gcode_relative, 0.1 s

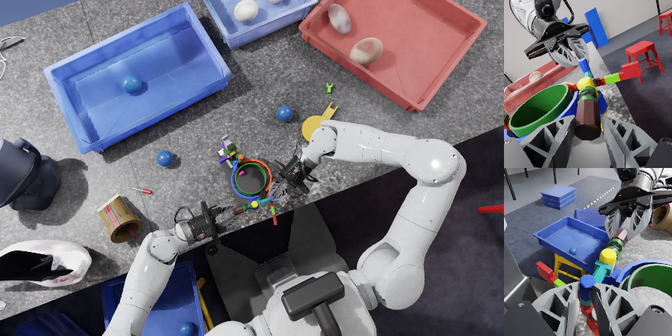R 319 -64 195, -31 79 -53, 92 38 4, 13. L 326 72 175, 4 -97 -25, -90 8 -43, 23. Camera 191 77 1257, 22 -10 -97, -41 -91 0

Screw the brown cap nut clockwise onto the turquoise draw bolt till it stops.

T1 G91 G1 X0.0 Y0.0 Z0.0 A0.0 B0.0 C0.0 S0.0
T2 G91 G1 X0.0 Y0.0 Z0.0 A-0.6 B-3.8 C-0.4 S0.0
